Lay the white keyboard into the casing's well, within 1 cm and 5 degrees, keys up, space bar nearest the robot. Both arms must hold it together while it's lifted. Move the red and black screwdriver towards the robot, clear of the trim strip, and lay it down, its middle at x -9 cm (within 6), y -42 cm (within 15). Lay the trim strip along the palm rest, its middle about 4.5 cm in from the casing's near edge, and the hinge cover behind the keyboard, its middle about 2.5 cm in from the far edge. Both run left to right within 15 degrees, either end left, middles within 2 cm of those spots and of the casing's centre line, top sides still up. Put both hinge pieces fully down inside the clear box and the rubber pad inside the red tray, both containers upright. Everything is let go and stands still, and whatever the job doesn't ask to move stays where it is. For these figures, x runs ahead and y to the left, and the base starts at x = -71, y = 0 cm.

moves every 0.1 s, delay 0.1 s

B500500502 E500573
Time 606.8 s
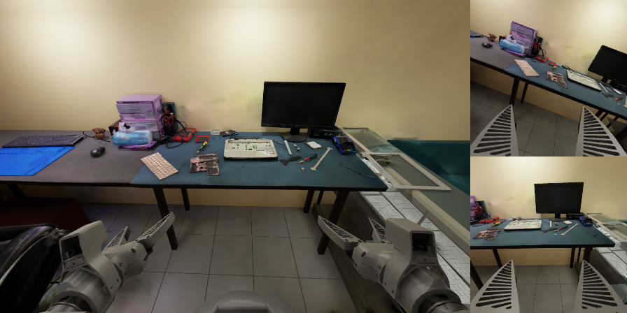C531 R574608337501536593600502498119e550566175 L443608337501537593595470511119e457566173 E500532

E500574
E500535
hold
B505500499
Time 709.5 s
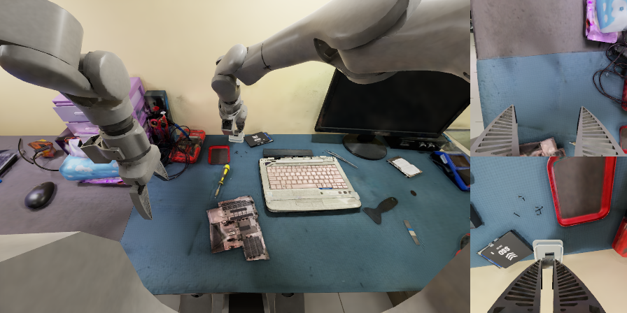C545 R500630419509589545402500519020e552524326 L443616324501600499508500600114e396475286 E500544

R498502497
R499502498
R499501499
hold
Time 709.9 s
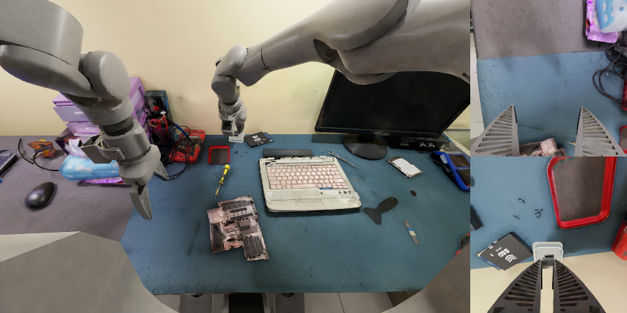C545 R499631418509589545402500518020e551525326 L443616324501600499508500600114e396475286 E500544

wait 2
R499505500
R499510500500499500500
R499509499
R500508499
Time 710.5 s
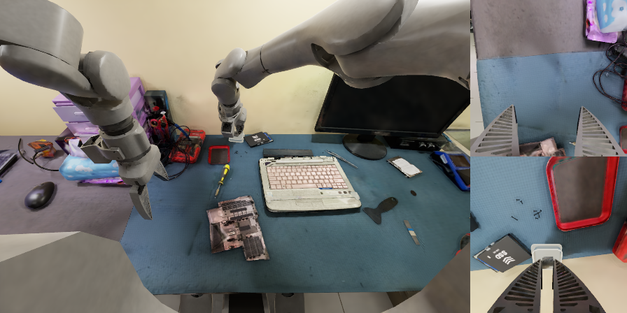C545 R499634418508589545402500518020e551526326 L443616324501600499508500600114e396475286 E500544

R500507500
R501508500
R501507500
R501506500
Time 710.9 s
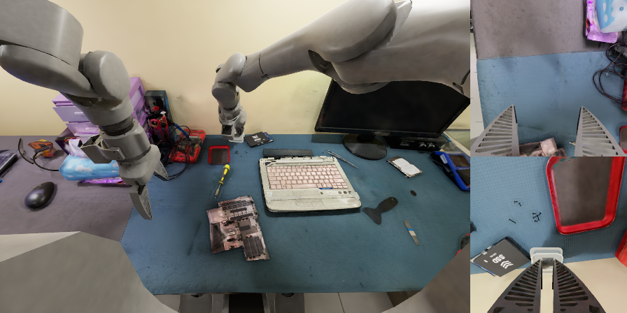C545 R499636418508589545402500517020e550528326 L443616324501600499508500600114e396475286 E500544

R500506500e500511498
R500506500e500512498
R503506498499501500514
R503502499499501500508
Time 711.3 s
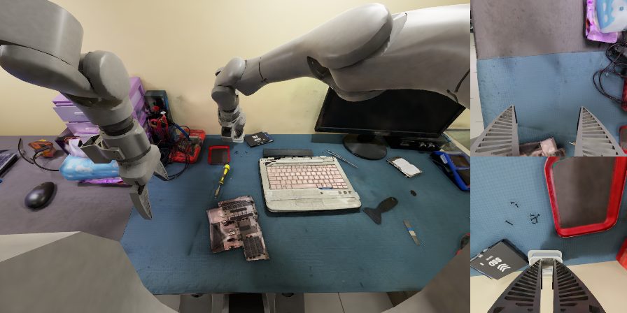C545 R498638418508589545401500517022e550531325 L443616324501600499508500600114e396475286 E500544

R502500500
hold
hold
hold
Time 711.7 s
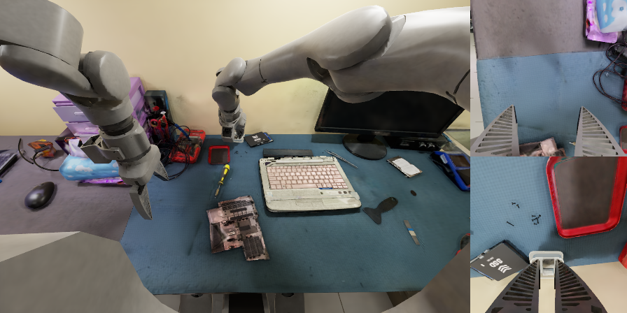C545 R499638418508589544402500517028e551531325 L443616324501600499508500600114e396475286 E500544

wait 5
R499496500
R499491501
R505475498
R511461495
R523468495499500501500
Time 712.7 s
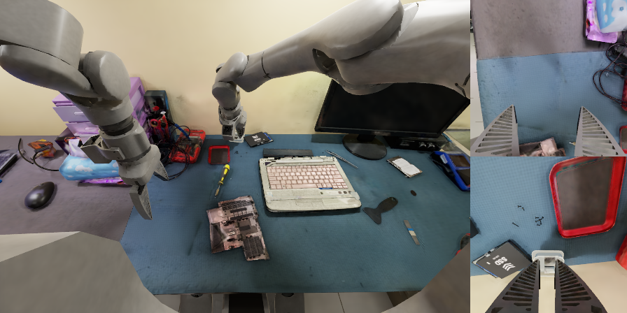C545 R501632415508590543401501517028e555526326 L443616324501600499508500600114e396475286 E500544

R531483493
R535494489498500501500
R536495489498500500500e538487498
R536494490498500500500e537490496
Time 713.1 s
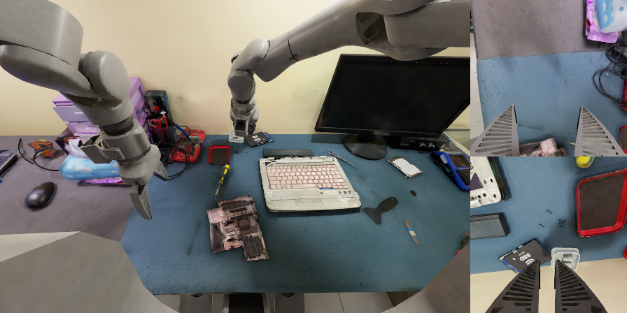C545 R511629411507591540401501516028e567516327 L443616324501600499508500600114e396475286 E500544

R536497488
R536496488498500501500
R535495489
R536495489498500500500
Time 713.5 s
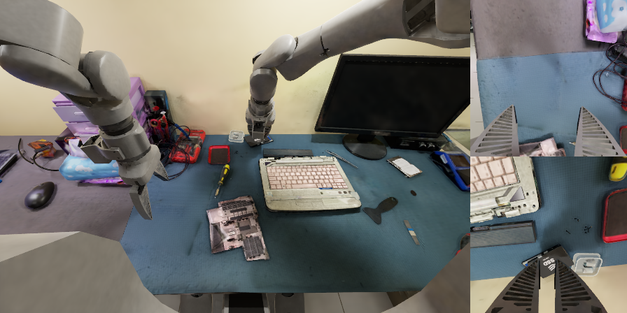C545 R526628404506593536401501516028e581512325 L443616324501600499508500600114e396475286 E500544

R535496488
R534496488498500500500
R534496487498500501500e531496486
R534496488498499501500e531498485
